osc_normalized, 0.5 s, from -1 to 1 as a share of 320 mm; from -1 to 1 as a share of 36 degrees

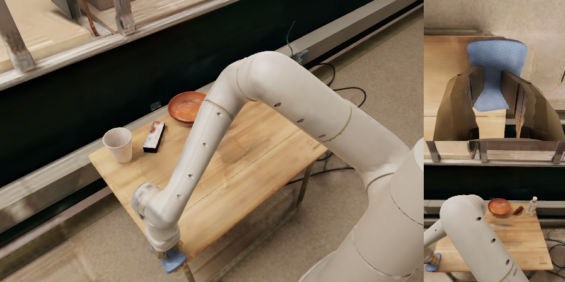R 413 373 20, 0 0 -100, 1 100 0, 64. Camera 20 542 952, 52 -45 -73, -65 -76 0

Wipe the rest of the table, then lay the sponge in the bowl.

[0.000, -0.030, -0.017, 0.002, -0.001, -0.002, 0.65]
